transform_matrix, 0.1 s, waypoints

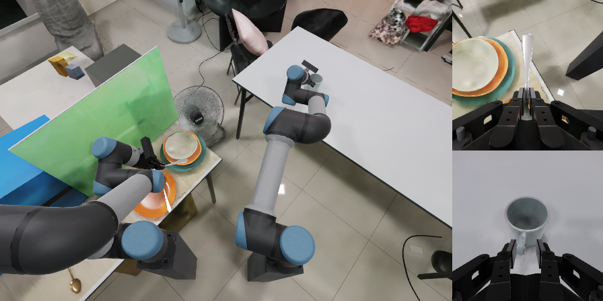R 956 -475 120, 50 -50 -70, -71 -70 0, 28. L 322 268 242, 20 -45 -87, -92 -40 0, 7. Camera -143 -17 1229, 49 1 -87, 3 -100 1
right matrix: 0.494 -0.710 0.502 0.956 -0.500 -0.704 -0.505 -0.475 0.712 -0.002 -0.702 0.120; gripper: 0.028
left matrix: 0.345 -0.917 0.197 0.322 -0.797 -0.398 -0.455 0.268 0.496 0.000 -0.868 0.242; gripper: 0.007

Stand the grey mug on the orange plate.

right matrix: 0.494 -0.710 0.502 0.956 -0.500 -0.704 -0.505 -0.475 0.712 -0.002 -0.702 0.119; gripper: 0.027
left matrix: 0.536 -0.786 0.307 0.322 -0.683 -0.618 -0.390 0.347 0.496 -0.001 -0.868 0.221; gripper: 0.000
